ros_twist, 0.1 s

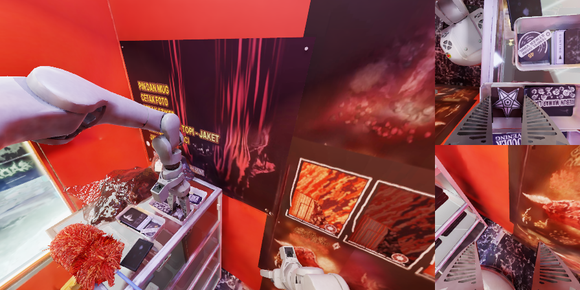R 439 -226 -213, 48 1 -88, -1 -100 -2, 119. L 557 186 33, 0 -1 -100, 48 88 0, 61. Base. Camera 58 25 644, 87 0 -50, 0 -100 0

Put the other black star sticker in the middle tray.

right_twist: {linear: {x: 0.000, y: 0.000, z: 0.000}, angular: {x: 0.00, y: 0.00, z: 0.00}}
right_gripper: {position: 0.119}
left_twist: {linear: {x: -0.006, y: -0.010, z: -0.002}, angular: {x: 0.01, y: 0.00, z: 0.02}}
left_gripper: {position: 0.075}
cmd_vel: {linear: {x: 0.000, y: 0.000}, angular: {z: 0.00}}
